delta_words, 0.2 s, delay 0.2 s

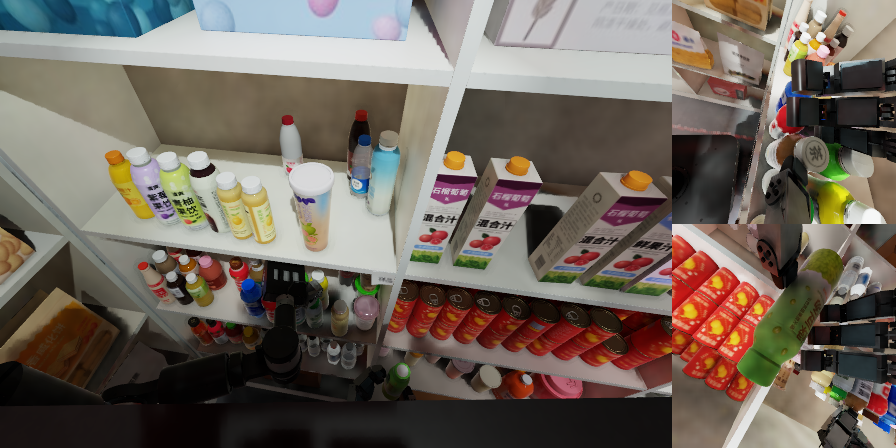R 163 875 214, 49 10 87, 87 6 -50, 27, tips -112 -59 135, -119 -122 125, -81 -124 122, -49 -130 117. L -136 780 430, -27 95 -14, -69 -9 72, 0, tips -114 70 127, -113 117 129, -51 82 91, -31 101 83. Base. Camera 951, 0 74 68, 100 0 0

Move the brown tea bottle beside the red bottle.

R right 0 close 2t500500500i500500501m500500500r500501500 L away 2 tipaway 0 open 52t502493505i498504510m461557543r465556542 B500500500
